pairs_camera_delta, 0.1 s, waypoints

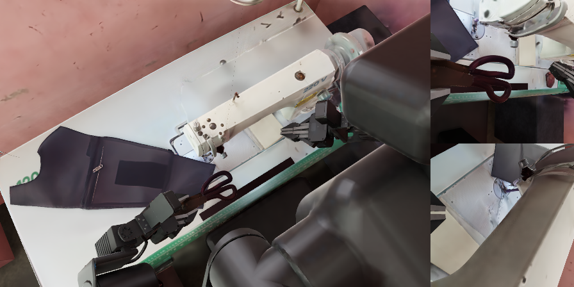R 202 -30 877, -77 4 64, 17 -95 27, 3. L -70 156 777, 58 -18 79, 57 79 -24, 34. Camera 939, 0 -29 -96

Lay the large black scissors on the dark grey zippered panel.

R: position x=-23 y=-11 z=+43 rotation rx=+0.4 ry=+1.0 rz=+16.3 grip=-3 | L: position x=-72 y=+24 z=+7 rotation rx=-0.6 ry=-2.7 rz=-8.2 grip=-34
